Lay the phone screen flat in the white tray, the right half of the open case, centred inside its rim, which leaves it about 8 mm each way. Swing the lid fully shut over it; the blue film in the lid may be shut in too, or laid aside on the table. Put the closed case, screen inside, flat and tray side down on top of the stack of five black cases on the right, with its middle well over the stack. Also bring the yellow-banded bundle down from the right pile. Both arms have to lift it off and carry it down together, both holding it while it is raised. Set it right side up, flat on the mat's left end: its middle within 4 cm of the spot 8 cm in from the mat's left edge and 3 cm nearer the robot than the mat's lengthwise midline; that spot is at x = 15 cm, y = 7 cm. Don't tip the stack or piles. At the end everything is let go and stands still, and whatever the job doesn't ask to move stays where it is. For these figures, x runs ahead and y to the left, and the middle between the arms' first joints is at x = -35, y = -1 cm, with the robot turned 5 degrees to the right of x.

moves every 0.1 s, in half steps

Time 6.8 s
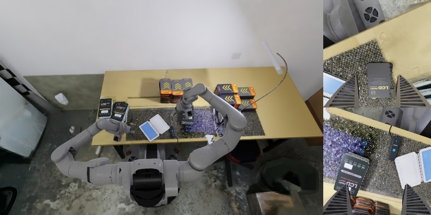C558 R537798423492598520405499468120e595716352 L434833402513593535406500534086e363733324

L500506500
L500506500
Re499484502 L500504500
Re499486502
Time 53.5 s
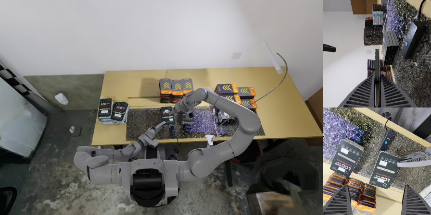C558 R529782419483593533411500453120e602693340 L508819414571507570493600497012e386757339

L527496517500510500490
L529496518498510499490
L529496518498510499490e511498512
L518496512e505500504
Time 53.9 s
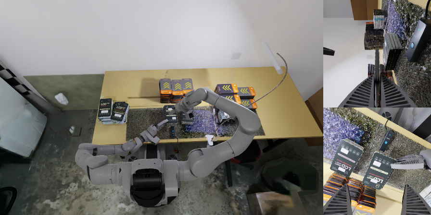C558 R529782419483593533411500453120e602693340 L513818417576507565494600497012e388756342

L519502505499506502490
L525504508499508502490
L530498514500510500490
L529496516498510499490
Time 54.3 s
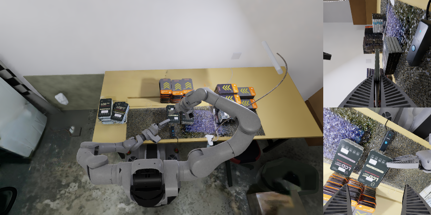C558 R529782419483593533411500453120e602693340 L518819419579508560493600497012e391755345

L527494517498510499490
L529496518500510500490
L529496518500510500490
L520494511498506499490
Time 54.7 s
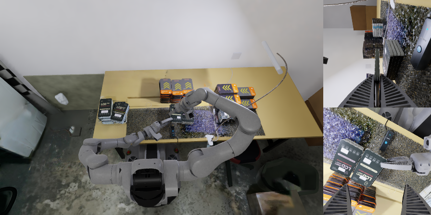C558 R529782419483593533411500453120e602693340 L523819421583508555492600497012e394753349

L520494511498506499490
L524496515498508499490
L529494518500510500490
L529492518500510500490
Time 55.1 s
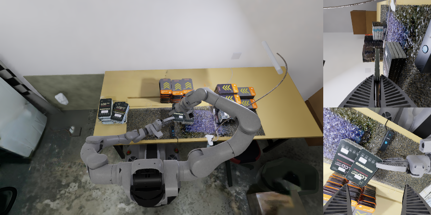C558 R529782419483593533411500453120e602693340 L527819424586509550492600496012e398752352

L530492517498510499490
L530492517500510497490e530500514
L530492517501510498490e533500514
L519500505500508500490
